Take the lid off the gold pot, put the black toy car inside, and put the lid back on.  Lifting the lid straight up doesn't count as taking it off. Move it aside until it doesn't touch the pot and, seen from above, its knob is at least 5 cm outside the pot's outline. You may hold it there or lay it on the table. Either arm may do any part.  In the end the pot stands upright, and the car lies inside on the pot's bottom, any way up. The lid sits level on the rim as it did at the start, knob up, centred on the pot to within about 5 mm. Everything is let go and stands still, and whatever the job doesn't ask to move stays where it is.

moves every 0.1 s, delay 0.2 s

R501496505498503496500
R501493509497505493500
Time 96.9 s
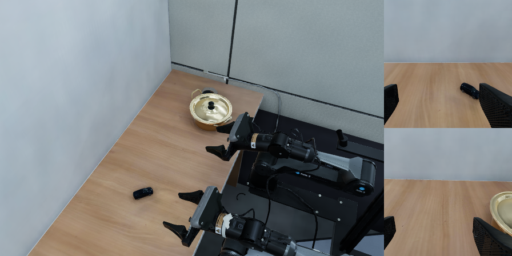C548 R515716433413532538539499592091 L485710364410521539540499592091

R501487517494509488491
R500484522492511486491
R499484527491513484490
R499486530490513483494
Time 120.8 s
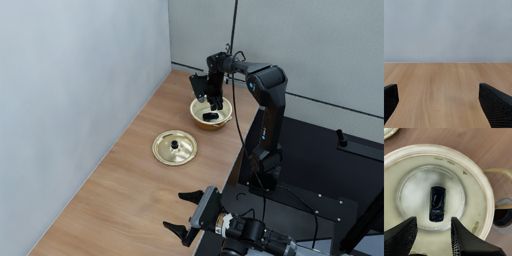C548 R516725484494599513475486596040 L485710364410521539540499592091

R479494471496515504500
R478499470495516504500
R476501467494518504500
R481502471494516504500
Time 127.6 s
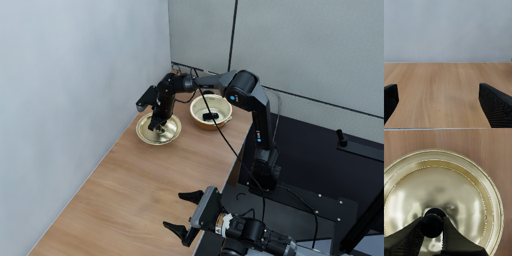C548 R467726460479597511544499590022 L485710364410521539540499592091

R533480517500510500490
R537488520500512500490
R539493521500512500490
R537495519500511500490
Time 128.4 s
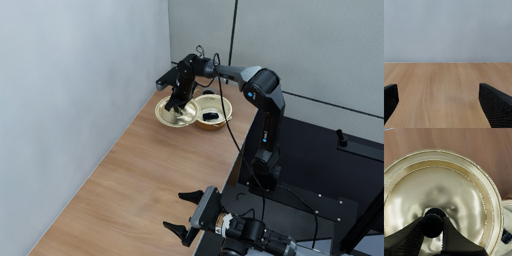C548 R488718471483597515563499578022 L485710364410521539540499592091

R518494512502506502490
R517494511502506502490
R512494508501504502490
R511495507501503501490
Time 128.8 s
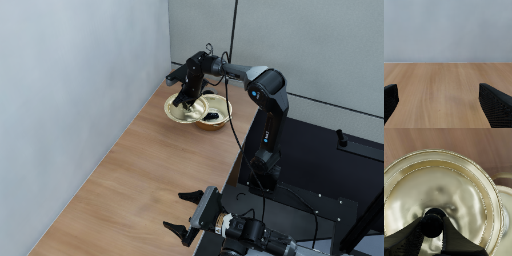C548 R494718474484597516568499573022 L485710364410521539540499592091

R509495506501503501490
R509495506501503501490
R509494506501503502490
R507494504
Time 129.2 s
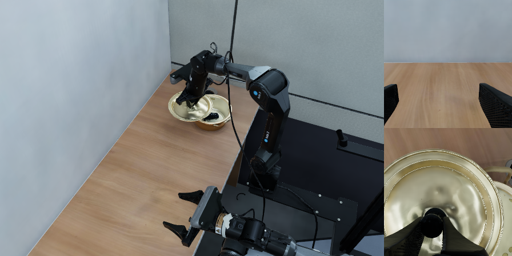C548 R497718476484597517571499570022 L485710364410521539540499592091

R506494504
R506495504502501501490
R504495504
R502495502
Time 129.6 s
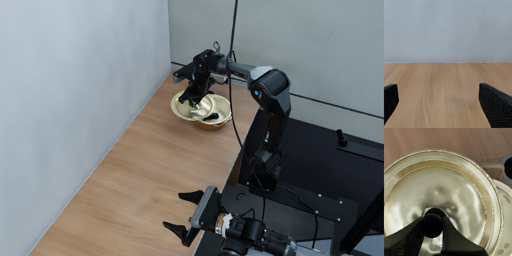C548 R500718477485597517573499569022 L485710364410521539540499592091

R502494502
R502494502
R501494502
R501495502
R501495502
R501495502
R501495502
R501495502
R501495502
R501496501
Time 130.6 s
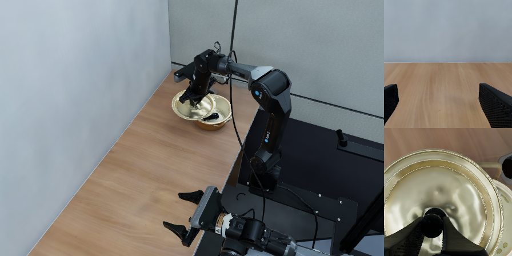C548 R500717478484597518573499568022 L485710364410521539540499592091

R501498501
hold
hold
hold
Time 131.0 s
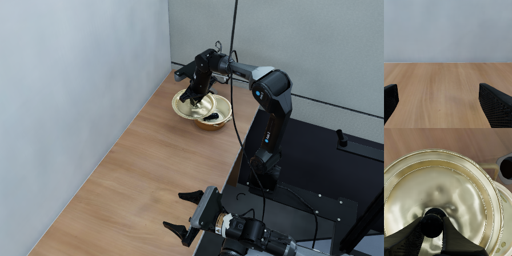C548 R500717478484597519573499568022 L485710364410521539540499592091

hold
R511500505500504501490
R522501510500508501490
R531503514500511500490
R535503515499512500490
R532506513499511500490
R529508512500510500490
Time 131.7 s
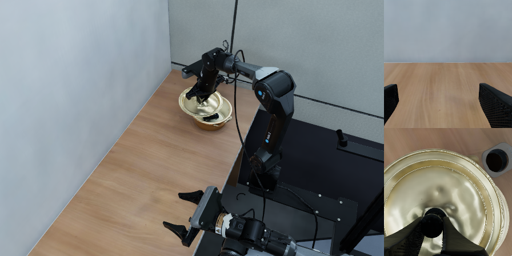C548 R509717482486597521580499560022 L485710364410521539540499592091

R517514507500506501490
R509518504500503501490
R502518501
R499517500
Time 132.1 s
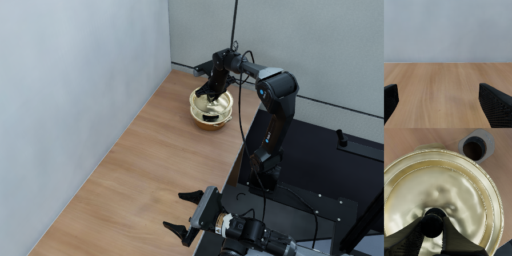C548 R517721485488597522585499552022 L485710364410521539540499592091

R498518500
R498519500
R499519499
R499518499
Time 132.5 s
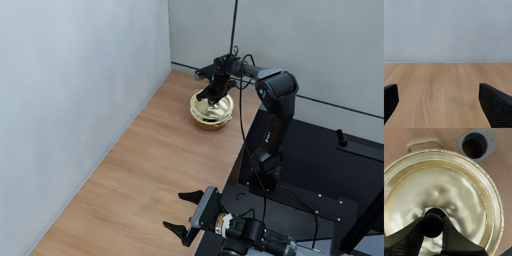C548 R517725486487596523585499552022 L485710364410521539540499592091

R499515499
R499512500
R499509500499501500523
R499506499499501500523
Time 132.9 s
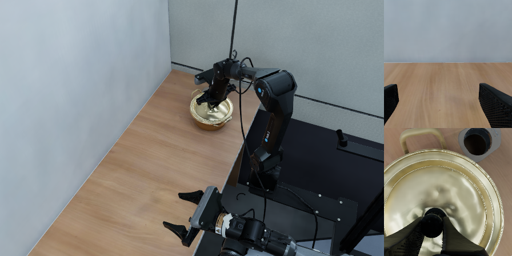C548 R517729486487596523585499552022 L485710364410521539540499592091

R499505499498501499517
R499505498
R500506498
R499505498
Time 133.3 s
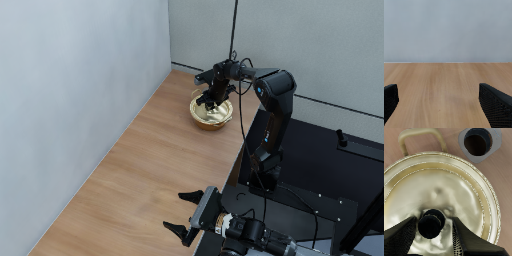C548 R517730486487596523585499552043 L485710364410521539540499592091

R501494495
R502483492
R506470485499500500500
R509462480
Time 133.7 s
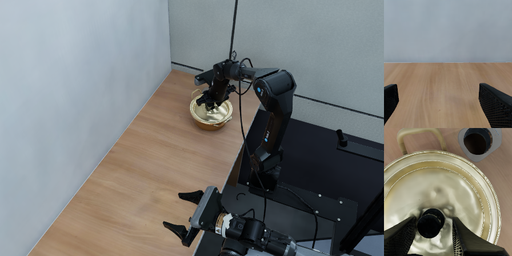C548 R518729485488597522585499552043 L485710364410521539540499592091

R512465474501500501500
R513471471501500502500
R513479472501500502500
R512485473500500501500
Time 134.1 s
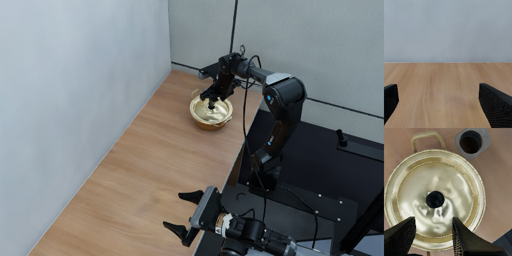C548 R522716479486595526586499552043 L485710364410521539540499592091

R510490477
R508492480499500500500
R505495484
R503498487
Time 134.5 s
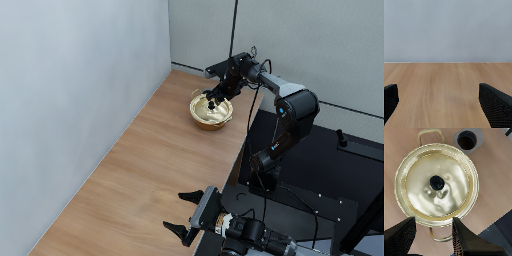C548 R525710473484594529586499551043 L485710364410521539540499592091

R501501491
R501503494
R500503495
R500503496
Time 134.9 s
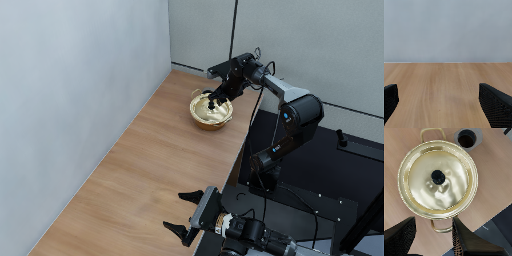C548 R526709471484594530586499552043 L485710364410521539540499592091

R500503496
R500503496
R500503496
R500503496
R500503496
R500502497
R500502497
R500502497
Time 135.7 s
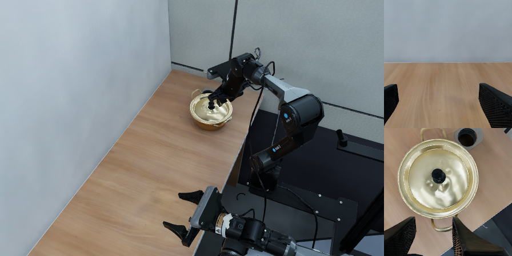C548 R526709470484594529586499552043 L485710364410521539540499592091

R500502497
R500502497
R500502498
R500502498
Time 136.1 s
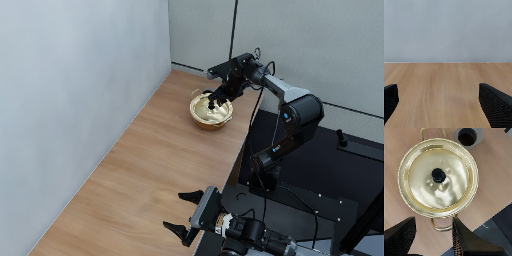C548 R526709470484594529586499552043 L485710364410521539540499592091

R500502498
R500502498
R500502498
R500502498
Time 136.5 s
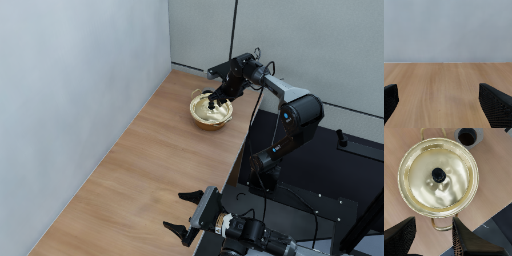C548 R526709470484595529586499552043 L485710364410521539540499592091

R500502498
hold
hold
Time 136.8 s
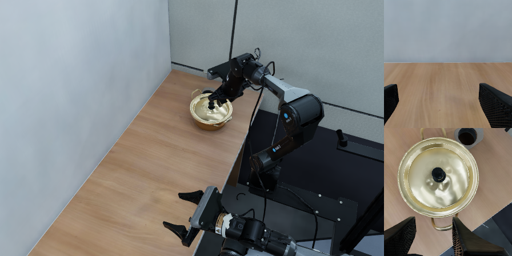C548 R526709470484595528586499552043 L485710364410521539540499592091

hold
hold
hold
hold
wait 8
done
